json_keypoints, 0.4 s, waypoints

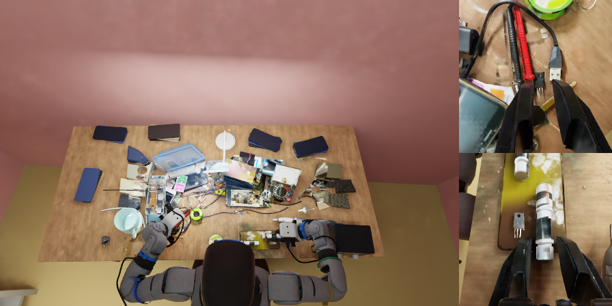R 175 -181 16, -5 68 -73, 100 7 -1, 24. L 185 214 37, 26 -29 -92, -70 -71 2, 17. Camera 11 16 1092, 43 1 -90, 4 -100 1
{"right": {"points": [181.4, -262.2, 104.5, 152.8, -182.4, 16.8, 197.2, -179.5, 16.2]}, "left": {"points": [153.1, 249.1, 146.9, 171.8, 201.0, 37.1, 197.9, 227.3, 36.2]}}

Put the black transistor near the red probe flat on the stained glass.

{"right": {"points": [181.2, -262.9, 104.3, 153.0, -183.0, 16.6, 196.2, -180.4, 15.9]}, "left": {"points": [153.1, 249.9, 147.2, 177.5, 207.7, 37.0, 192.3, 222.7, 36.6]}}
